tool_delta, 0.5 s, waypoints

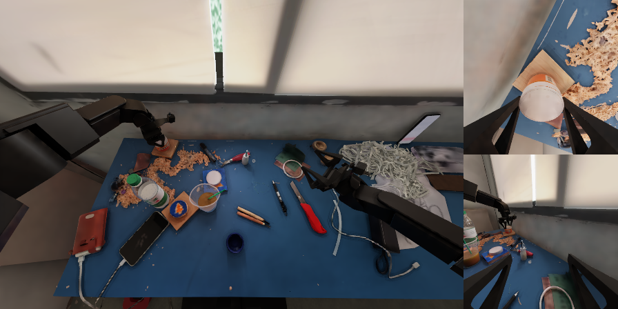R 275 435 234, -71 -8 70, 70 0 72, 87. L -321 542 392, 2 100 2, 51 1 -86, 64. Base. Camera 614, 1 86 51, 100 -1 0

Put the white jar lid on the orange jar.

R500500500500500500501 L505511497497498500524 B500500500
